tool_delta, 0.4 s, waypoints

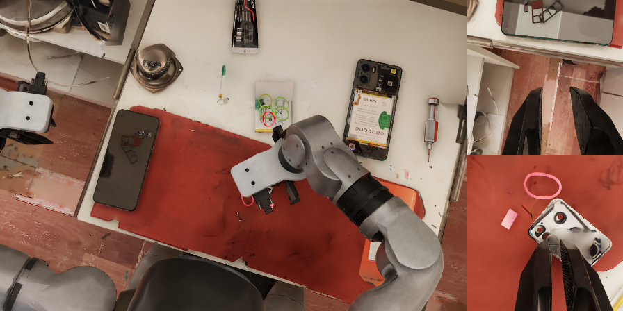R 60 913 139, -25 96 -14, -43 2 90, 7. L -271 836 196, 47 88 -8, -14 -2 -99, 21. Camera 932, 0 98 19, 100 0 0

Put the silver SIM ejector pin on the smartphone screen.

R502500487500500501493 L500500500500500500499
